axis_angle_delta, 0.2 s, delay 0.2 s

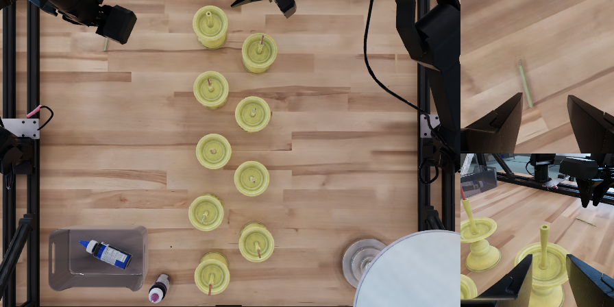R 299 -8 126, -53 80 -28, 83 55 -1, 25. L 262 262 68, -5 -11 -99, -40 -91 12, 34. Camera -7 -5 852, 0 0 -100, 0 -100 0

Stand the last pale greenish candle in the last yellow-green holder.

right position: 0.0 0.0 0.0; gripper: 2.6
left position: 0.1 0.8 -0.4; rotation: 0.53 0.23 0.82 7.8; gripper: 3.4
